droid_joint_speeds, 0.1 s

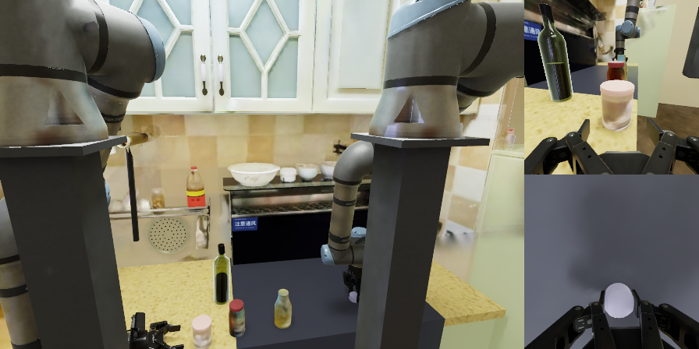R joints -99 -218 -43 -9 90 63, 464 -516 18, -1 0 -100, -95 -31 1, 43. L joints -34 -234 -36 -71 42 165, 338 210 51, 24 -95 -22, -97 -25 0, 87. Camera -435 53 815, 96 -16 -23, -16 -99 0

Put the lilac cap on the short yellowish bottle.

[0.20, 0.59, -1.09, 0.49, 0.00, 0.46, 0.97, 0.00, 0.00, 0.00, 0.00, 0.00, 0.00, 0.00]
